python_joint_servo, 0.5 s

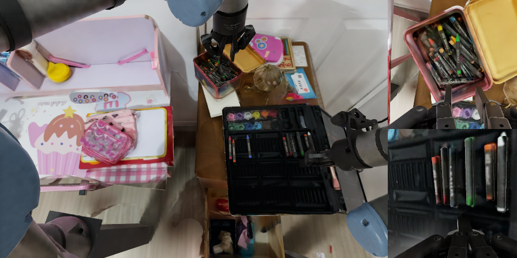R joints -60 -94 -152 -11 112 24, 315 -242 32, 0 43 -90, 14 -90 -42, 0. L joints -113 -116 -83 -71 90 -43, 554 8 168, 0 0 -100, 34 -94 0, 29. Camera 123 -7 670, 37 13 -92, 15 -98 -8
right.servo_j([-1.049, -1.636, -2.644, -0.198, 1.949, 0.416])
right.gripper.move(0.000)
left.servo_j([-1.968, -2.027, -1.454, -1.233, 1.575, -0.759])
left.gripper.move(0.029)

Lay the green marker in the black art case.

left.servo_j([-1.927, -2.110, -1.446, -1.157, 1.575, -0.753])
left.gripper.move(0.030)
